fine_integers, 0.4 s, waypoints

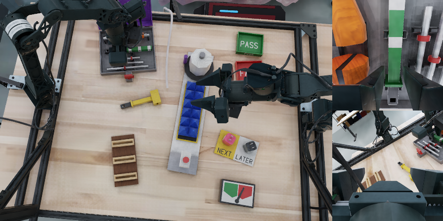R 2 -43 225, 0 94 -35, 87 -18 -47, 79. L 212 233 28, -1 5 -100, -98 -17 0, 24. Camera -258 27 964, 26 2 -97, 8 -100 0
184,-4316,22520,-17261,-9943,-6957,7852,21173,23259,2763,-23834,20007,565,2436

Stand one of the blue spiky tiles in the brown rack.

187,-4322,22472,-17250,-9910,-6949,7963,21212,23215,6503,-23895,19890,572,7977
